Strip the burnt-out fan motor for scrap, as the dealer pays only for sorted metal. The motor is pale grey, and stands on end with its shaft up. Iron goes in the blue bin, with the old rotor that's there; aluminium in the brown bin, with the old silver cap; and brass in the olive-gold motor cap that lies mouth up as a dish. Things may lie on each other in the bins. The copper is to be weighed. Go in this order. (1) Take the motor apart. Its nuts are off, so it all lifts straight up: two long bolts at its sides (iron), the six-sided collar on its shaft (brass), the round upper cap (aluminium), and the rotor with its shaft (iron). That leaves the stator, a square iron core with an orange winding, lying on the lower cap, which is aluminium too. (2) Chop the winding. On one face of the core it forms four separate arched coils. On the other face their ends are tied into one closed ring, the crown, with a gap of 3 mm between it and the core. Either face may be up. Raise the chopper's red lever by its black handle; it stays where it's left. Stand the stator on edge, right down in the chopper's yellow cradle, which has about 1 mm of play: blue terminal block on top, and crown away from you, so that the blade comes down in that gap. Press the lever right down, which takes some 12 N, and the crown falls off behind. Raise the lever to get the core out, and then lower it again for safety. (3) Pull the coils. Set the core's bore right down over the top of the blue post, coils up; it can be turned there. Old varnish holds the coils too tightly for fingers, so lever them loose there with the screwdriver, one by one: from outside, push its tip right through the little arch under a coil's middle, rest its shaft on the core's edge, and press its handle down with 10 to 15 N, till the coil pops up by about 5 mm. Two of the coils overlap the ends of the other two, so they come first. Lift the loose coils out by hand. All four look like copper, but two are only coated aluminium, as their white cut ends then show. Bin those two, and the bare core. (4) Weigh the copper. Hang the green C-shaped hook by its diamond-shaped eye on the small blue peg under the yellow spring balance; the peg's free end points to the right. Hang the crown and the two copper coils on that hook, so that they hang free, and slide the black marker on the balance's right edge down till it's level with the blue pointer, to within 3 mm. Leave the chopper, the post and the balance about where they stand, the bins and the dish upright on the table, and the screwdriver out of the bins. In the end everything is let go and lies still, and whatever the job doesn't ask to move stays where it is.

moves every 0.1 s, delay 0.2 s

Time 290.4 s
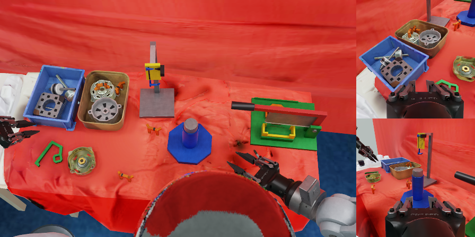C562 R536745350430533564567500574035e643651280 L399759377556567549558511419025e369674257

L498514473503485491500
L501508483502492495500
L502506486502494496500
L500505486503491495500
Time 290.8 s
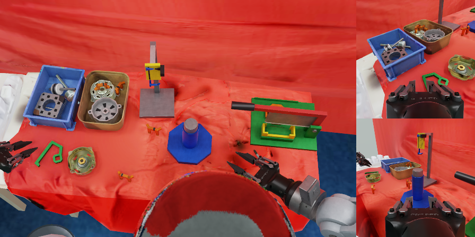C562 R536745350430533564567500574035e643651280 L397765367552559562573506432025e375683238

L499512480501491494500
L501504490501496497500e505500488
L501503493501496498500e504499491
L502504491501495497500
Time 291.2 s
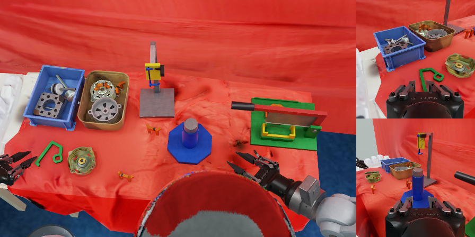C562 R536745350430533564567500574035e643651280 L396767362548554569581504441025e379686230

L502506489500496497500
L502504492500497498500
L501503494501497498500
L501503494501498498500
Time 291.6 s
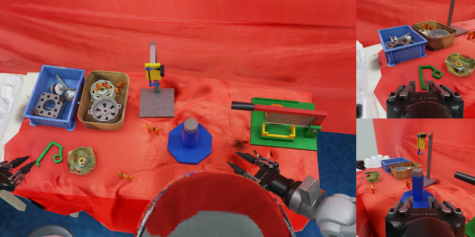C562 R536745350430533564567500574035e643651280 L396768359545552573584502446025e382686227

L501503495500498498500
L501503495500498498500
L501504494500498499500
L501503495500498499500
